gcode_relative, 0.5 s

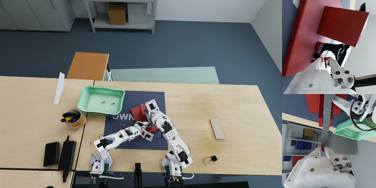R 204 -52 186, 70 41 -58, -52 85 -3, 0. L 191 -54 61, 53 -70 -49, 47 -24 85, 10. Camera -103 -3 871, 52 -1 -85, 2 -100 2

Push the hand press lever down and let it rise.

T1 G91 G1 X-0.5 Y-0.4 Z-3.1 A1.1 B-1.6 C0.4 S0.0
T2 G91 G1 X0.4 Y55.4 Z15.7 A3.3 B2.3 C6.6 S0.0
